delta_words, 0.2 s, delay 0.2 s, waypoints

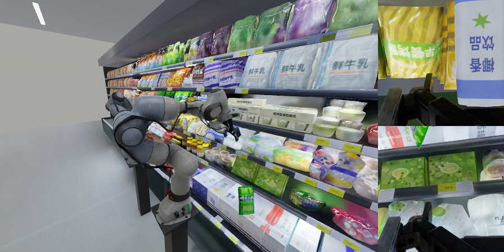R 273 322 830, 39 88 25, -56 1 83, 88. L -284 357 1760, 63 30 71, -75 0 66, 88. Camera 993, 0 27 96, 100 0 0

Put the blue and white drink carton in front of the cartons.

L left 3 down 3 away 9 tipnear 1 ccw 2 tipleft 1 close 42
